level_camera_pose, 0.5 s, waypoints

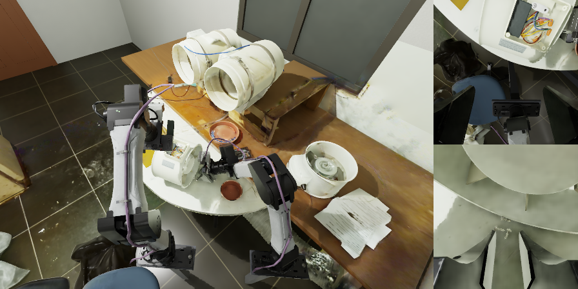R -61 832 468, -91 41 5, 5 0 100, 29. L -195 546 407, 3 89 46, 100 -2 -4, 87. Camera 827, 2 78 62, 100 -2 0
R485708367409541505505500600029 L451636352503589546600498496087

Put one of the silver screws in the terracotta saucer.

R484708368409540506505498600031
